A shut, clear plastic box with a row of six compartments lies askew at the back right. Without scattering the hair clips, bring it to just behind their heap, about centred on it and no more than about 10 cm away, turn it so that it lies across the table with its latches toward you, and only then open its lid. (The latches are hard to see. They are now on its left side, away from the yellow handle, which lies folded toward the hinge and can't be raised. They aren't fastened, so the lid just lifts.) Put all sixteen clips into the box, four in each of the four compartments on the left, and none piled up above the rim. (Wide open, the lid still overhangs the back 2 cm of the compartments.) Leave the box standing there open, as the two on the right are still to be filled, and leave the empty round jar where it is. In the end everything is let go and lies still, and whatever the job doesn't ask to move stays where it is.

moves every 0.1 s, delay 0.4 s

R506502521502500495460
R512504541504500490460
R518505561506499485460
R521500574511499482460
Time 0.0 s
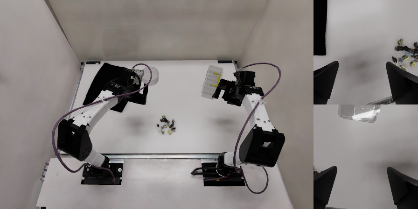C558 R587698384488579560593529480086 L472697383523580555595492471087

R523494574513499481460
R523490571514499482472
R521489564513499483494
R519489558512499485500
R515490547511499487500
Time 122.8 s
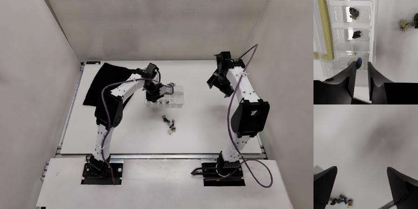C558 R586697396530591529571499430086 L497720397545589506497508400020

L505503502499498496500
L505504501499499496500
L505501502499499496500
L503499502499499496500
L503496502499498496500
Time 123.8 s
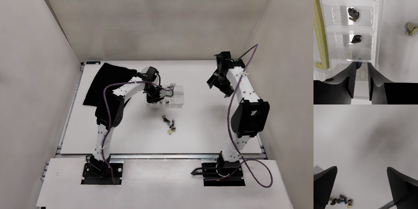C558 R586697396530591529571499430086 L498726398546588507498509400020

L501494500498499497500
L502494500498499497500
L502494500498499497500
L502494500498499497500
L501494500498499497500
L502494500499499497500
L502494500499499497500
L502494500499499497500
L502494500499499497500
L502494500499499497500
L502494500499499497500
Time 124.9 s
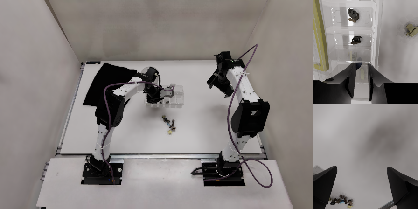C558 R586697396530591529571499430086 L498727398547588507498509400020

L502494500499499497500
L502494500499499497500
L502495500
L501495501
L500495501
L500495502
L500495502
L500495502501499499514
L499495502501499500506
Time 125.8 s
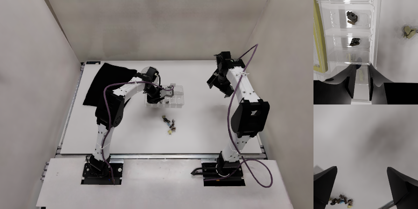C558 R586697396530591529571499430086 L499726397548587506499507400020

L499495502
L499495501
L499496501
L499496501
L499496501
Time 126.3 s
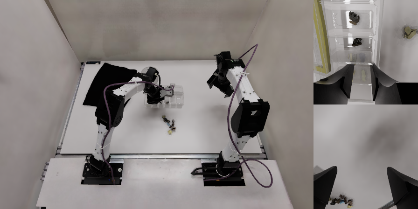C558 R586697396530591529571499430086 L499726397548587506499507400028

L499496501
L499496501
L499477501501501500500
L500459500
L503443497501500500511
L506437493501498500511
L517456474497485502508
L528473458494473504500
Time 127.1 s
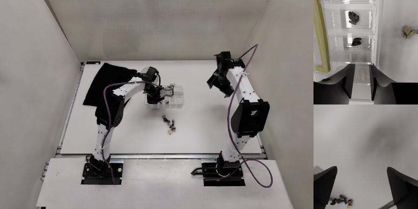C558 R586697396530591529571499430086 L499725397548587506500507400026

L540486446493463505500
L545492445494457505500
L541496456496451504500
L535499466498446504500
L526509476500450503500
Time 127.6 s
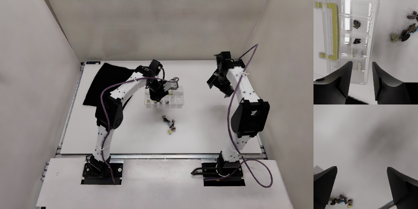C558 R586697396530591529571499430086 L505711392546588509512504401036

L522519483501456503500
L515526493501466502500
L508532499501474502500
L502530504502483503500
L500523506503489502500
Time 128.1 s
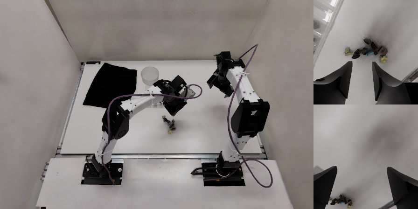C558 R586697396530591529571499430086 L522712371532593520556498417036

L502514507504494501500
L503509507505497501500
L503507506505498501500
L502507505504499502500
L501507504504499502500
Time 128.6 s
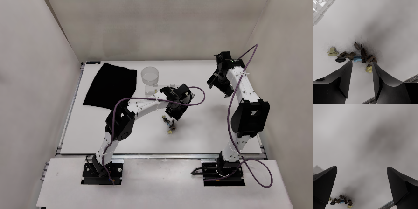C558 R586697396530591529571499430086 L524719368525594524575497433036

L500507504503499502500
L500507504503499502500
L500508503503500503500
L500508504503500503500
L500507504503500502500
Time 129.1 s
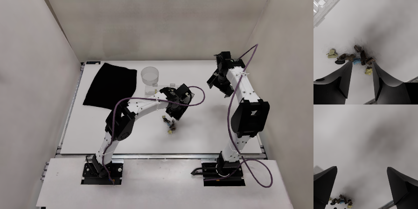C558 R586697396530591529571499430086 L525720369526593526576497435036

L500507504503500502500
L500507504504500502500
L500507503504500502500
L500507503503500502500
L500505504504500502500
L501504504504500502500
L501504504504500502500
L501504504504500502500
L501504504504500502500
L501504504504500502500
L501504504503500502500
L500504502
L500504502
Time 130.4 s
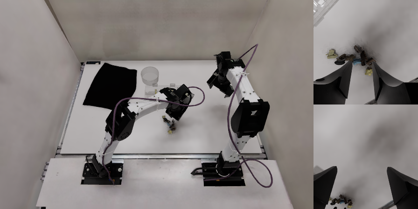C558 R586697396530591529571499430086 L524721369525593526576497435036

L499503502
L500502501
L500502501
L500502501
L500512500500494501500
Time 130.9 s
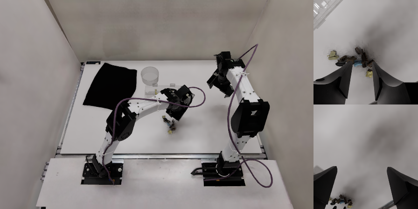C558 R586697396530591529571499430086 L525721369524593528576500435036

L500522500500488501500
L500531499500489501500
L499536499500492501500
L500529501501495500500
L502520504501497499500
L504514505502498498500
L504512504
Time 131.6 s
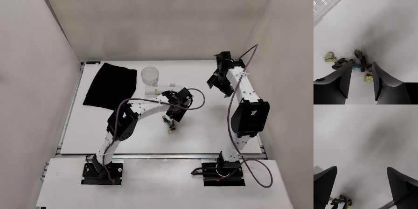C558 R586697396530591529571499430086 L524727369521593529581501441036

L501515502
L500516501
L500513501
L498512500
L496512498
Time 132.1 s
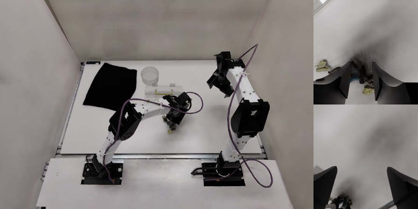C558 R586697396530591529571499430086 L525734369521593531582500443036

L495513498
L495513497498499502494
L495513497498499503494
L494513497498499503488
L493513496498499503488
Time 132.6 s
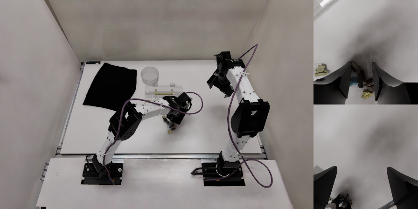C558 R586697396530591529571499430086 L526734370523592532582500443036

L493513496498499503488
L493513495497499504488
L492513495497499504489
L491513495497500504491
L491513495497500504491
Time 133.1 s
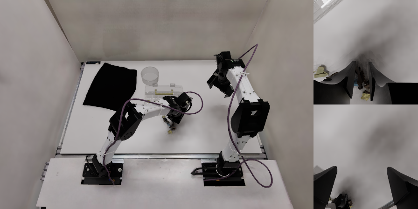C558 R586697396530591529571499430086 L527734370524591533582499443022

L491513495497500504494
L491513495497500504495
L492497494497502504504
L492480494498504504500
L492464494498507504500
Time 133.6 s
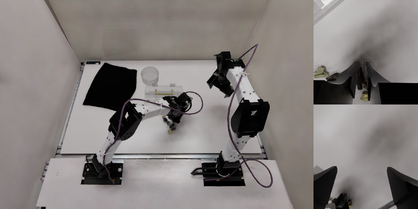C558 R586697396530591529571499430086 L527734370524591533583499444016

L493448495499509503500
L497436500502513500500
L498430502503517498500
L494430505504522497500
L492431508505526496500
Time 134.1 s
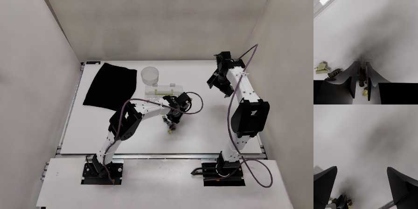C558 R586697396530591529571499430086 L525733369521593531582501442016

L487441514505528496500
L483451520506529496500
L482461523506530495500
L482466523506531495500
L483468523507532494500
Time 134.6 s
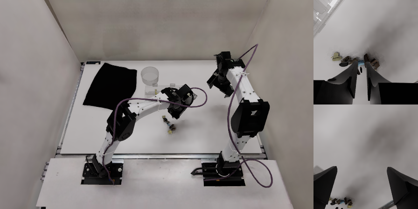C558 R586697396530591529571499430086 L525718370526592528568503427016

L483469524507532493500
L483470525508533493500
L484471525508533493500
L485472526507531493500
L488474525507527493500
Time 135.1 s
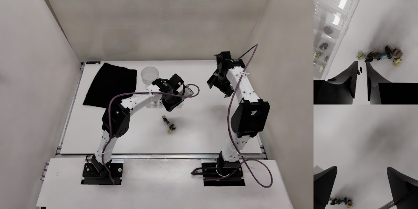C558 R586697396530591529571499430086 L517714380534592521543505410016

L490480523505523493500
L492490516502519495500
L495499510500515497500
L498500506500512497500
L500498504500509497500
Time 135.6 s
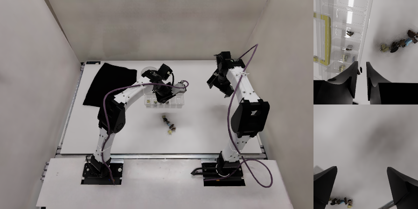C558 R586697396530591529571499430086 L511710390542589516517509402016

L500496505500508496500
L499496506500506496500
L498496507500505496500
L499496508500505496500
L501494506500504495500
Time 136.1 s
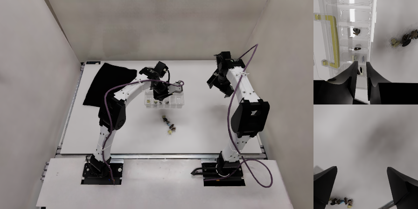C558 R586697396530591529571499430086 L508712395545589511503511401016

L502492505500504495500
L503489504501503495500
L503488503501503495500
L503488503501503495500
L503489503501503495500
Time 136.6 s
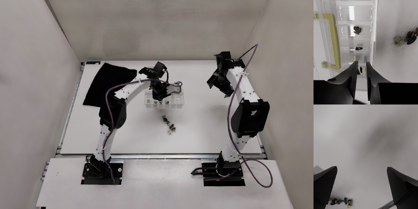C558 R586697396530591529571499430086 L506715396545589509500511401016

L503489503501502495500
L503488503501502495500
L503489503500502495500
L503488503501502495500
L503489503501502495500
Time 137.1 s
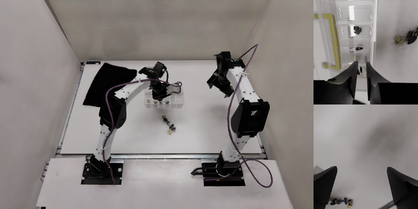C558 R586697396530591529571499430086 L506715396545589509499511401016

L503488503501502495500
L503489503501502495500
L503488503501502495500
L503489503501502495500
L503489503501502495500
L503488503501502495500
L503489503501502495500
L503489503500502495500
L503489503500502495500
L503489503501502495500
L502489503501502495500
L502489503501502496500
L502489503501502496500
L502489503501502496500
L502489503501502495500
L502495503501502496500
L501501504501501496500
L501509504501501496500
L501516503500501496500
L501513503500501497500
L504509505501501496500
L505508505501501496500
L504511503500501497500
L504512501499501497500
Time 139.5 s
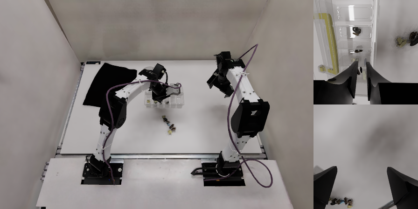C558 R586697396530591529571499430086 L506719396546589509499510401016

L503513500
L502515499
L501517497
L500515497
L500509498
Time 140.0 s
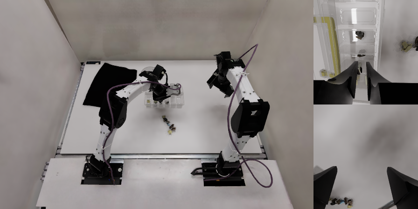C558 R586697396530591529571499430086 L508721398548587511499513401016

L501503499
L501502499
L501502499
L500502499
L500502499
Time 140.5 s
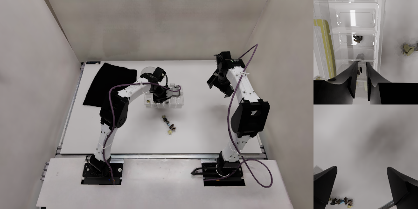C558 R586697396530591529571499430086 L508725398548587510498512401016

L500501499
hold
hold
hold
hold
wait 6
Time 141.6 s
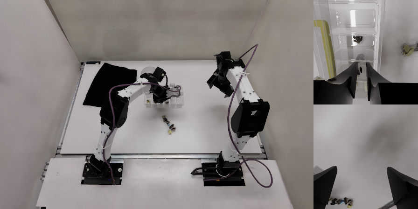C558 R586697396530591529571499430086 L508725398548587509498512401016

hold
hold
L500500500500500500514
L501501500500500501506
hold
hold
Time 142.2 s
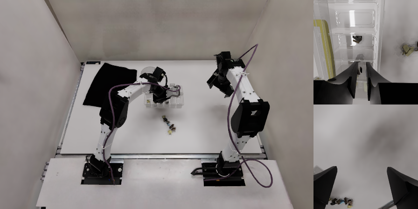C558 R586697396530591529571499430086 L508725398549587509498511401016

hold
L501498500
L501497500
L501497500
L500497500
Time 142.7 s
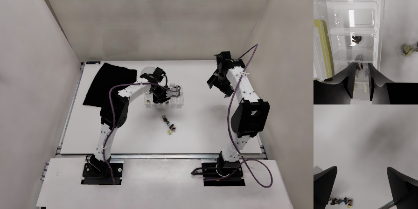C558 R586697396530591529571499430086 L508726398549587508498510401022

L501479499
L501462497
L502446492501501500520
L502437489501502500520
L500453469498514505515
L502466450496527508500
L503482438494538511500
L503493434493544512500
L501506444494538510500
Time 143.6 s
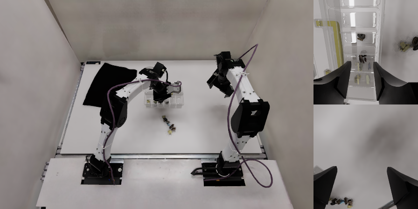C558 R586697396530591529571499430086 L508716399549587509498511401041

L498523454494531508500
L495531467494521507500
L495530477495515505500
L499518487498509502500
L500512491499506501500
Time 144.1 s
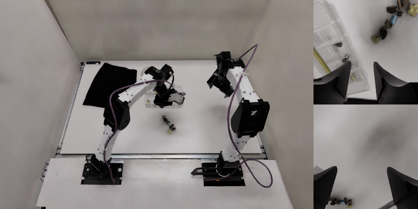C558 R586697396530591529571499430086 L511712382539591488459506409041

L502507493499504501500
L503504494500503500500
L502502494
L502502493
L501500492
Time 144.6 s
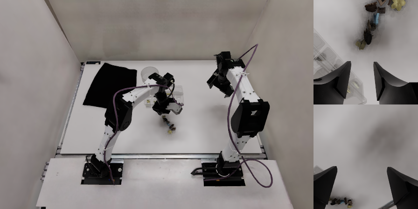C558 R586697396530591529571499430086 L509721376532592479446499416041

L501499492
L501499492
L501499492
L501498492
L501498492
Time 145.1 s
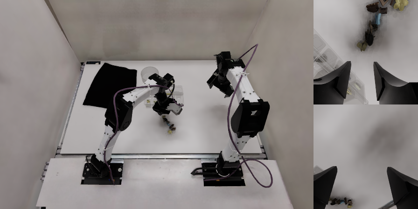C558 R586697396530591529571499430086 L510722377532592480446500416041

L501498492
L501498492
L501498492
L501498492
L501498492
L501498493
L500498495
L498498497
L497498498
L497498498
L497498498
L497498498
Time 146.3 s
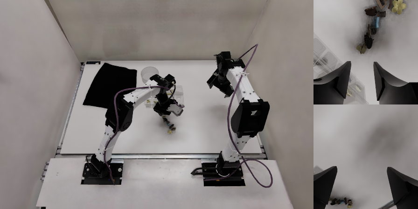C558 R586697396530591529571499430086 L511722376532592479444501417041

L497498498
L497498498
L497498498
L497498498
L498498498
L498498499
L499497500
L499497500
L500496501
L500496501
L500499500500507500500
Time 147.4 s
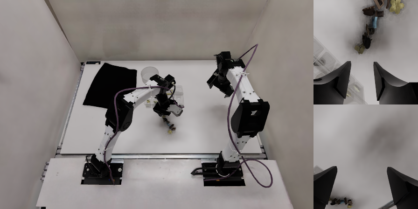C558 R586697396530591529571499430086 L510723375531592478444499417041

L500502499500515500500
L500504499500521500500
L502507499500525499500
L502515499500522499500
L502520498500519500500
L503523499500512500500
L502527499500507500500
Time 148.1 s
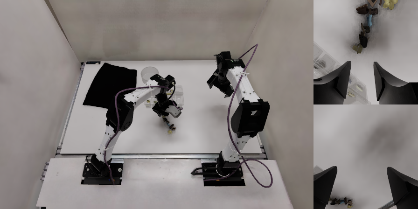C558 R586697396530591529571499430086 L510723374528593475434499425041

L502526499499504501500
L503525502
L505520505
L505519504
L503520503
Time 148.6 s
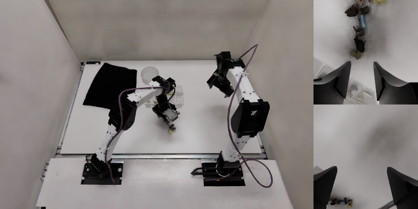C558 R586697396530591529571499430086 L509728373523592469422499437041

L503521503
L503518503
L504514503
L503511503
L503511503
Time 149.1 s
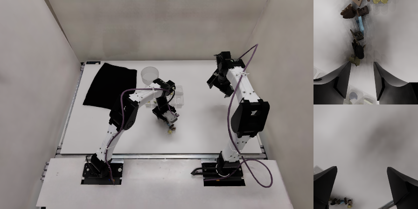C558 R586697396530591529571499430086 L509733373523592469421499438041

L503511503501500500494
L503511503501500500494
L503511503501500500488
L501511501500500500488
L501511501500500501488
L501511501500500501488
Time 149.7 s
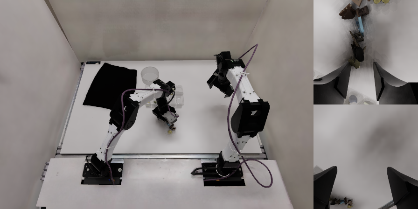C558 R586697396530591529571499430086 L509734373523592469421499438038

L501511501500500501488
L501511501500500501488
L501511501500500501489
L501511501500500501494
L501510501500500501494
